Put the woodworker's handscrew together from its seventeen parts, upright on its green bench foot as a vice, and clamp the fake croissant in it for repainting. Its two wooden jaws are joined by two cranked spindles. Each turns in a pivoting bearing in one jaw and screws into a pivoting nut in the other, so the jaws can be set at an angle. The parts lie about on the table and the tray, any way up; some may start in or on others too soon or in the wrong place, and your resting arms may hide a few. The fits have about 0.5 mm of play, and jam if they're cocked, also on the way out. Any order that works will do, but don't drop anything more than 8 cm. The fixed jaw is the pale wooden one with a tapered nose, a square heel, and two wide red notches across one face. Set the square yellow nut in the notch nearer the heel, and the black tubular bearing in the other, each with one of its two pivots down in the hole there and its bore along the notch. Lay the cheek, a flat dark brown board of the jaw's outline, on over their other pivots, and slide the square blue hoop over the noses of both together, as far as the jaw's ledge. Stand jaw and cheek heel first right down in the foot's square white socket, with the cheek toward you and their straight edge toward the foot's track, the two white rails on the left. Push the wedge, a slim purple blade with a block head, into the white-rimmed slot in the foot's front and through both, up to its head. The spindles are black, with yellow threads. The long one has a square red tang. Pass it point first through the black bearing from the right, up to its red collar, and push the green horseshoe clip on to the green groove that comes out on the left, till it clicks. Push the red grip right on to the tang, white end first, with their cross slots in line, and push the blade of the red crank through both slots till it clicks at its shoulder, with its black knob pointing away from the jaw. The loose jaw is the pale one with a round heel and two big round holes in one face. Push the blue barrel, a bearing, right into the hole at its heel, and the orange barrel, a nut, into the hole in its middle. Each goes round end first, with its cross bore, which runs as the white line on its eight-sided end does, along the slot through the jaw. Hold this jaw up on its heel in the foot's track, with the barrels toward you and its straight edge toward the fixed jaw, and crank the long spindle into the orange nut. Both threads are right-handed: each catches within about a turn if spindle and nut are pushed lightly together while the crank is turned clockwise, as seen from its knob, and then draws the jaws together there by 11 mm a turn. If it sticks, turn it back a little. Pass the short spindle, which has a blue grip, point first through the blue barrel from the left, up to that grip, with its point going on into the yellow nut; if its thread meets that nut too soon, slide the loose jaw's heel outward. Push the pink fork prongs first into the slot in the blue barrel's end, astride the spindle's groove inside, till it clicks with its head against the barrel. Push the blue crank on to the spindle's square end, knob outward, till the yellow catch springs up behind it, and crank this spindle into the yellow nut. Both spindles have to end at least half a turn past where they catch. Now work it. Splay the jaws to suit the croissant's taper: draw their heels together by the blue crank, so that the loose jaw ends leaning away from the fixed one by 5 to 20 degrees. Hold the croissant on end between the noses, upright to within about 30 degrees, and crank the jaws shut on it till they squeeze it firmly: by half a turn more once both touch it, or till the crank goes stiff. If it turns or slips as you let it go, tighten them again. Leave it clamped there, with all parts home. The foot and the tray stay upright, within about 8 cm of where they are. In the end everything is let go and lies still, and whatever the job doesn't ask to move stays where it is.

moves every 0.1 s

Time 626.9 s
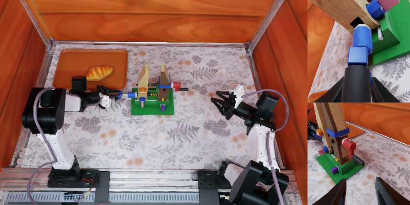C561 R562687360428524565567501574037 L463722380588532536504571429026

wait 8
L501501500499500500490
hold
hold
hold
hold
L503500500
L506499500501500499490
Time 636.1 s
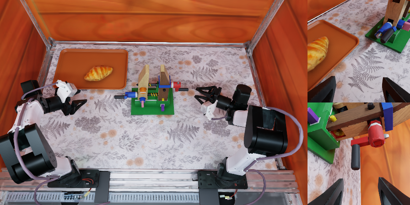C561 R549706375414516549501405532043 L428700365569543558562505422053

R497507502496501501500 L516468488508496486500
R496508502495501501500 L513474490506497488500
R497507501496500501500 L510477493505497491500
R498505501 L508481494505498492500
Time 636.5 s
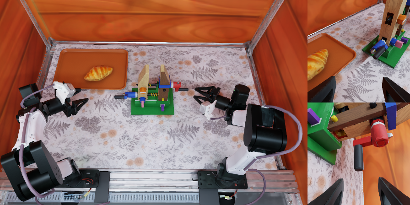C561 R548707376414517549501406535043 L431693362571534562565503424053

L508485494504498494500
L508487494504499495500
L507488495504499495500
L507488495504499496500
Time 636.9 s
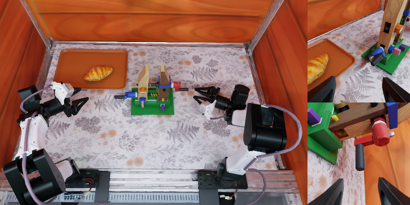C561 R548708376415517549502407536043 L432689361571529564567502425053

L507489494504499496500
L507491495504499497500
L505494496503500498500
L504496497
